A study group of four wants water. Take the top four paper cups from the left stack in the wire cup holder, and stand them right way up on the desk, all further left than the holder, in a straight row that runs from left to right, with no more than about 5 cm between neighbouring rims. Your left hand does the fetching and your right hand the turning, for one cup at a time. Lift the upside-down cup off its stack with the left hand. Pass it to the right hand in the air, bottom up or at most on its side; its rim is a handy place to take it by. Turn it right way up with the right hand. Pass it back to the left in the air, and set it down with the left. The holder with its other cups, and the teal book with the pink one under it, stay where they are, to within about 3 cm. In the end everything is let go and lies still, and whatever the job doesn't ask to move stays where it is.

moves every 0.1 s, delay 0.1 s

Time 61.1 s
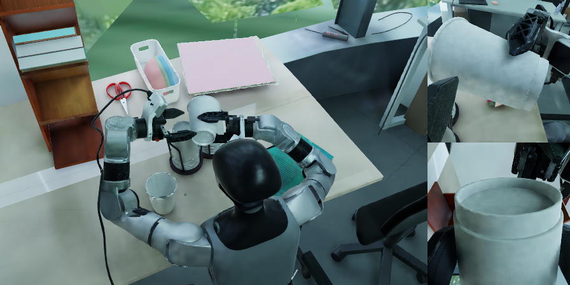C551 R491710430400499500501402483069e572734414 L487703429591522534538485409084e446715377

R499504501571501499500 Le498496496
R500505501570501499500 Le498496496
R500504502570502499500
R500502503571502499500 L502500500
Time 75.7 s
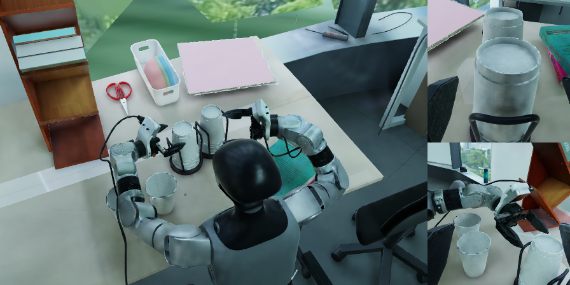C551 R507711431400501501501492600083e580735407 L476742454578520560562497421084e455734382

L512501510
L510500508
L509499507
L509499506
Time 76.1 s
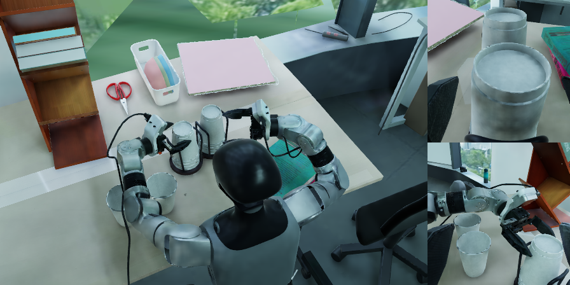C551 R507711431400501501501492600083e580735407 L479743456577520560562496422084e457734384

L509499506
L509498506
L507498505
L505497504
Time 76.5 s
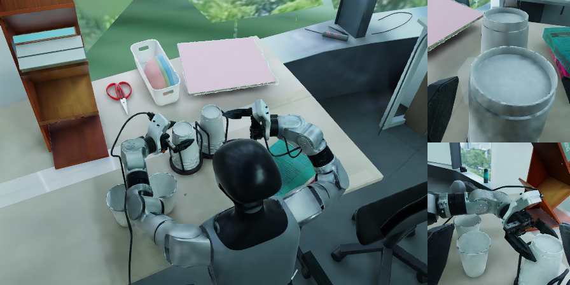C551 R507711431400501501501492600083e580735407 L481744458577520560562496422084e458734385

L504497502
L503497501
L503497501
L503497501
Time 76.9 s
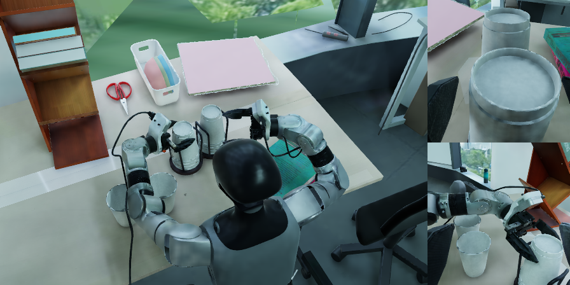C551 R507711431400501501501492600083e580735407 L481744458577520560562496422084e459734386

L503497501
L504497501
L504496501
L504496501
L504496501
L504496501
L504496501
L504496501
L504496501501502501492
L503497500501501501492
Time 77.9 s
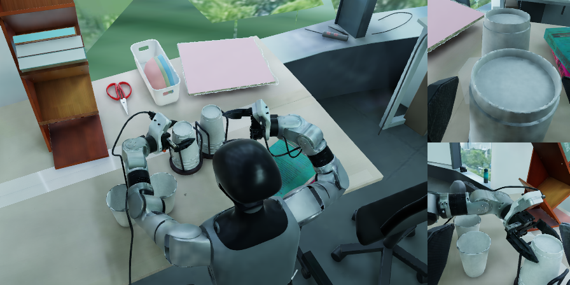C551 R507711431400501501501492600083e580735407 L482743459577521560562497422081e459733386

L502499500500501500484
L501500500500501500484
L500501500500500500484
L500500500500500500484
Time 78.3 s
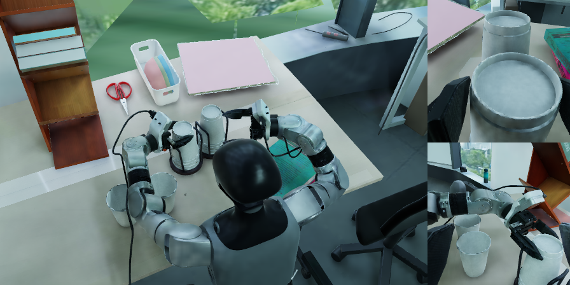C551 R507711431400501501501492600083e580735407 L482743459577520560562497422062e459733386

L501499500500500501484
L501500499500500500492
L501500499500500500492
L500489499500500500492
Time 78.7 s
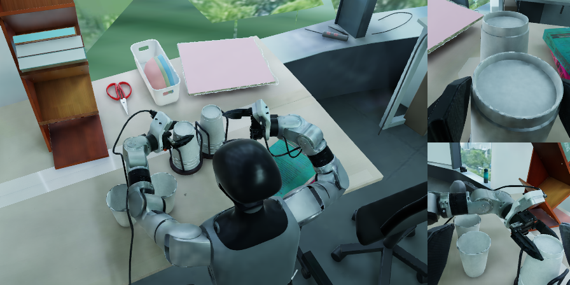C551 R507711431400501501501492600083e580735407 L483743459578521560561497421062e459733386

L499479500
L499466500
L501457500
L500454499
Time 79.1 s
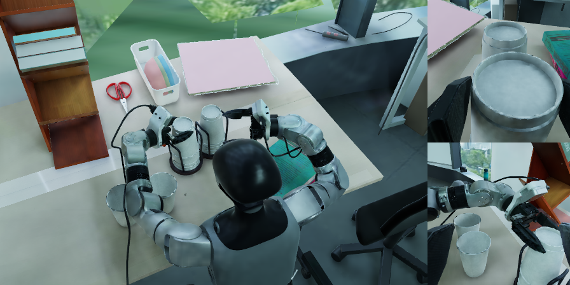C551 R507711431400501501501492600083e580735407 L482734459577523560562498421062e457729387

L501455499
L500455499
L501460499
L500465499
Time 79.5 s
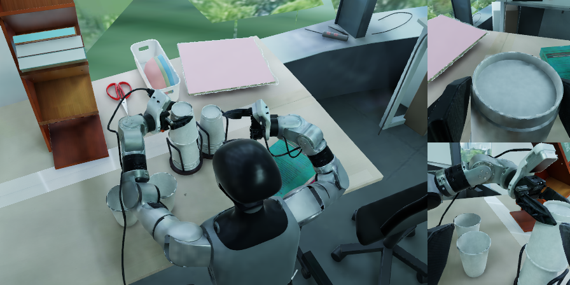C551 R507711431400501501501492600083e580735407 L482719459576522560562499422062e456722388

L499470499
R497500502 L503479490501503498490
R493501504 L508488481501506499490
R491501505 L515492470503509499490
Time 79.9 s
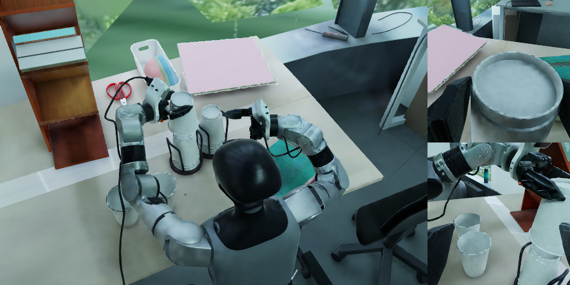C551 R506711431400501500500492600083e579735407 L483712457578522559561499421062e455718388

R491501505 L521490464504511499490
R492501506 L523490460504512499490
R492501505 L523488460505513499490
R492501505 L522489460505512499490
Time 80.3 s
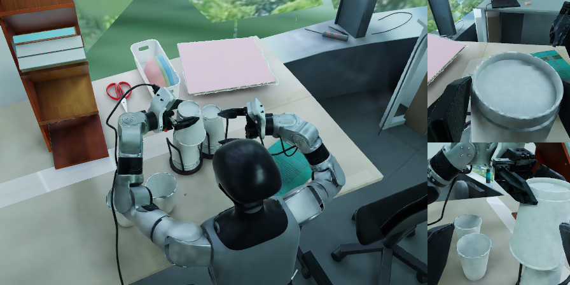C551 R504711432400501499499493600083e577735409 L490710444585521548549502413062e451722384

R492500505 L519490463504511499490
R494500504 L514492473503508499490
R488500501 L508494483502505499490
R483499498 L503497491
